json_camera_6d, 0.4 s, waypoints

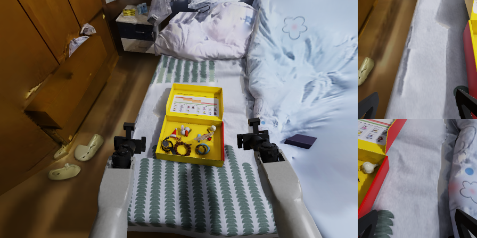R 330 76 840, 3 -25 97, 99 -14 -7, 89. L -218 94 835, -7 -26 96, 99 6 8, 89. Base. Camera 875, -1 -60 -80
{"right": {"position": [0.330, 0.076, 0.840], "rotation": [-0.154, -0.958, -0.242, 0.988, -0.142, -0.068], "gripper": 0.089}, "left": {"position": [-0.218, 0.094, 0.835], "rotation": [0.077, -0.963, -0.259, 0.995, 0.056, 0.085], "gripper": 0.089}, "base": [0.000, 0.000, 0.000]}

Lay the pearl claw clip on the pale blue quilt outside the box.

{"right": {"position": [0.292, 0.075, 0.846], "rotation": [-0.397, -0.899, -0.187, 0.914, -0.406, 0.011], "gripper": 0.083}, "left": {"position": [-0.218, 0.094, 0.835], "rotation": [0.077, -0.963, -0.259, 0.995, 0.056, 0.085], "gripper": 0.089}, "base": [0.000, 0.000, 0.000]}
